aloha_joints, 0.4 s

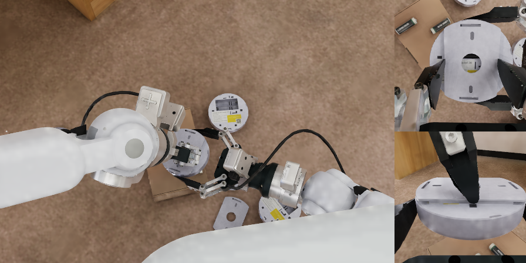R joints -58 54 -18 83 21 25 -20, 365 25 218, 49 86 -17, 87 -50 0, 97. L joints -13 -48 78 -113 -120 26 -44, 362 24 242, 14 -29 -95, -50 -85 19, 60. Camera 102 37 1192, 30 -5 -95, -16 -99 0
[-0.229, -0.838, 1.363, -1.969, -2.090, 0.447, -0.775, 0.61, -1.019, 0.944, -0.307, 1.454, 0.375, 0.431, -0.357, 0.99]

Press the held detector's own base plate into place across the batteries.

[-0.226, -0.837, 1.362, -1.969, -2.090, 0.444, -0.776, 0.80, -1.018, 0.943, -0.307, 1.452, 0.376, 0.426, -0.358, 0.57]
